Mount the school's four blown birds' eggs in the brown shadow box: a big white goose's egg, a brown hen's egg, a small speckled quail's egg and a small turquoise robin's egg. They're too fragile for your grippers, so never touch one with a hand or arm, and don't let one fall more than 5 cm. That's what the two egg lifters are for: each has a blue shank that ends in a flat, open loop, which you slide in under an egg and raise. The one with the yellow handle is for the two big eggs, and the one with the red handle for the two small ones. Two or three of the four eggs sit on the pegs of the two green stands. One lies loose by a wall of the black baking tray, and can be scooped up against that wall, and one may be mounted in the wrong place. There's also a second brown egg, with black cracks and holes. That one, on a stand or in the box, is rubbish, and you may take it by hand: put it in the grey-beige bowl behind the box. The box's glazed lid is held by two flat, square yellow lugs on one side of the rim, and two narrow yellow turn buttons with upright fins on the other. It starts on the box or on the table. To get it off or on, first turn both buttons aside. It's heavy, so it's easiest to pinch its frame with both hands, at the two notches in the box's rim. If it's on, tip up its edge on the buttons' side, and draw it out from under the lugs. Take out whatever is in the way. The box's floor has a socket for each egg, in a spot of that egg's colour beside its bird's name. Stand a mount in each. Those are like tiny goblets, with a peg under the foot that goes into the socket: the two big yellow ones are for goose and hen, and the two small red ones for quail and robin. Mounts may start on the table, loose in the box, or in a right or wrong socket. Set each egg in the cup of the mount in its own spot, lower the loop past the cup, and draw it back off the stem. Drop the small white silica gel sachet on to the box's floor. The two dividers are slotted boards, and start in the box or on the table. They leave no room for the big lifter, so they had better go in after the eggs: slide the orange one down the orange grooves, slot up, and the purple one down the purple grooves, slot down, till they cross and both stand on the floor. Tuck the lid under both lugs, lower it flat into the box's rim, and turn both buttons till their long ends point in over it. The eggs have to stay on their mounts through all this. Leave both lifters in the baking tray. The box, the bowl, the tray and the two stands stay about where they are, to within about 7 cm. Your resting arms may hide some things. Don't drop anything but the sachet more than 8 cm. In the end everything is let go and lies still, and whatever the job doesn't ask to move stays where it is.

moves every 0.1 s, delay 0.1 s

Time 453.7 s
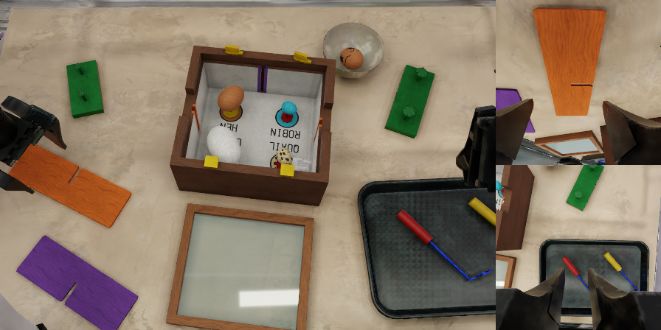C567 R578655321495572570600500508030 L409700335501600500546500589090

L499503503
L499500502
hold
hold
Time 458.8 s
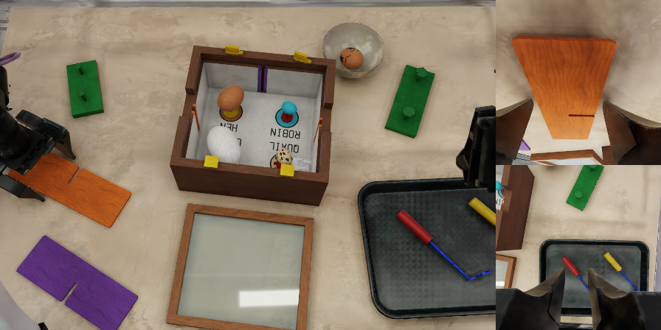C567 R578655321495572570600500508030 L408713336502600497546502589090

L499494500500500500474
L499494500500500500482
L499494500500500500490
L499494500500500500490
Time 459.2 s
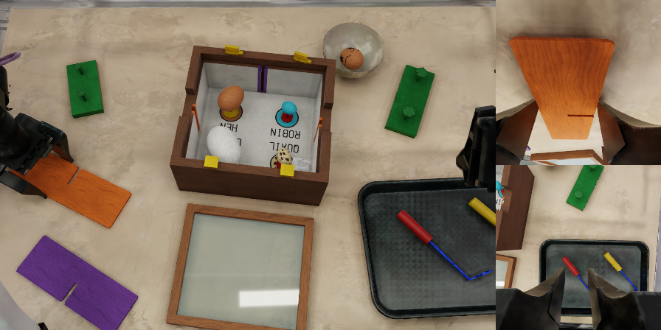C567 R578655321495572570600500508030 L408713336502600497546502589075

L499494500500500500490
L499494501
L498495502
L498496503
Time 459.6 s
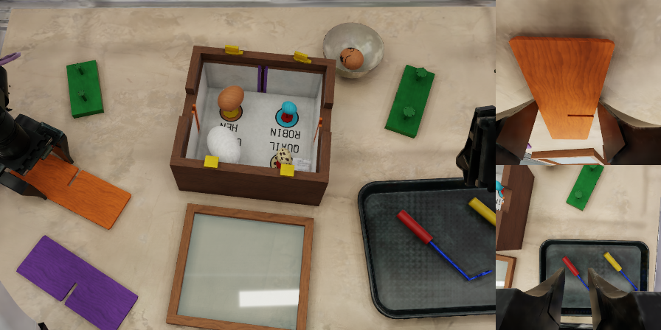C567 R578655321495572570600500508030 L408713336502600495546503589075

L499497503
L500498502
L500498501
L500498501
L500498501
L500498501
L500498501
L500498501
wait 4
L500495501
L500492501
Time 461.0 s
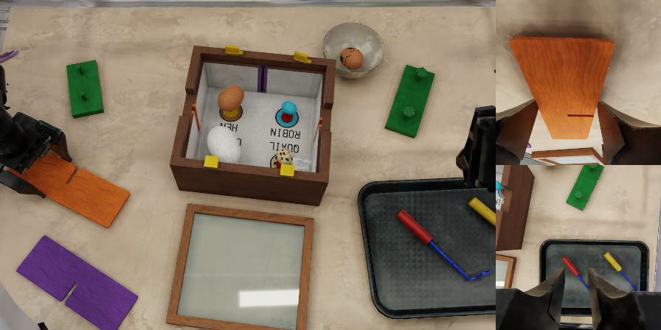C567 R578655321495572570600500508030 L408712336502600496546502589075

L500489500
L501488499
L501485497
L501482497
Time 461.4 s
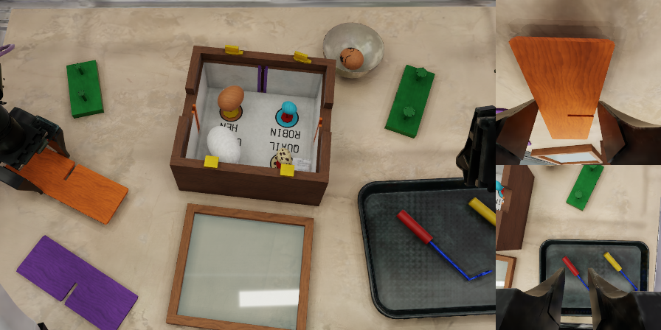C567 R578655321495572570600500508030 L408709337502600498546501589075

L501481497
L501481496
L502488495
L502495494
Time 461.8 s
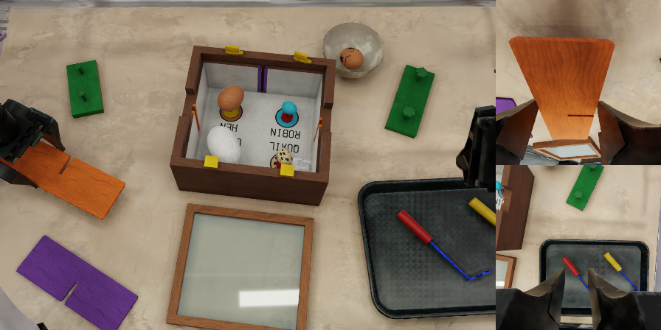C567 R578655321495572570600500508030 L407703338501600499546501589075

L502500495
L501502497
L501502498
L501502498
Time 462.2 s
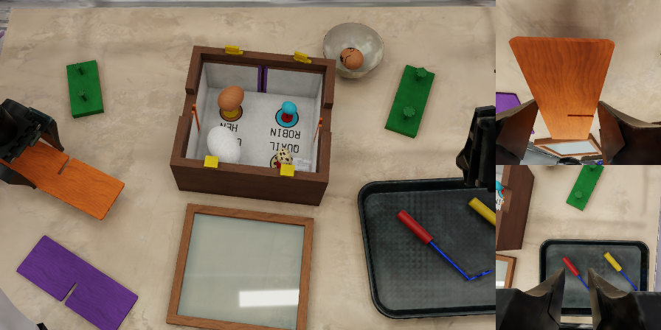C567 R578655321495572570600500508030 L408702337502600497546502589075

L501502499
L500502499
L500502500
L500502500
L500502500
L500502500
L500502500
L500502500
L500502500
L500502500
L500502500
L500502500
L500502500
L500502500
L500502500
L500502500
L500502500
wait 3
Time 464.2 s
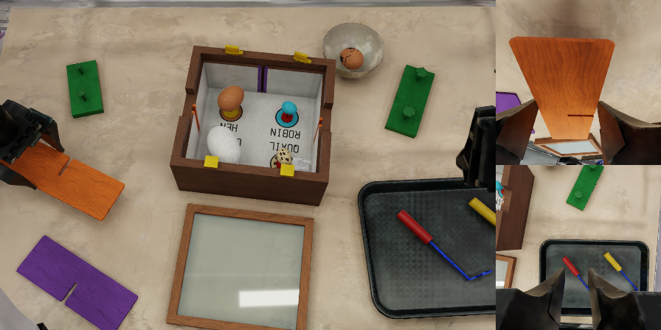C567 R578655321495572570600500508030 L408702336502600497546502589075

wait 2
L508497495503500499490
L516494491505500498490
L526489482509500496490
L534480478514499495490
L536475483517498494490
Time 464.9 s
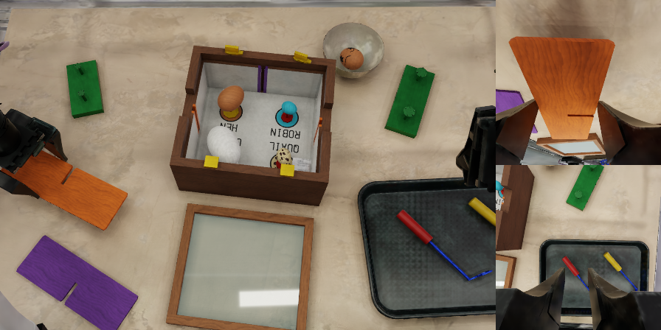C567 R578655321495572570600500508030 L410703331503600496546502589075

R494497501500497501500 L538473486520498493490
R488494501500495502500 L538477488520497491490
R483492502500493503500 L540481484519497490490
R473486504499488505500 L542478485520497489490
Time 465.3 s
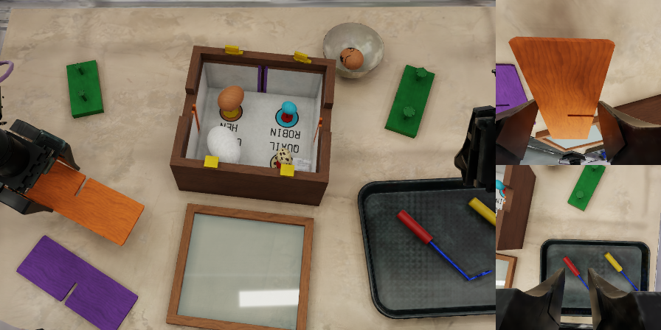C567 R576655321494572570600500510030 L420696323507599511546487588075

R465480505499485507500 L543475487522497489490
R464478505499484508500 L538477491520497489490
R459479504498483509500 L536478495519496489490
R457480502497482510500 L535480499518496488490
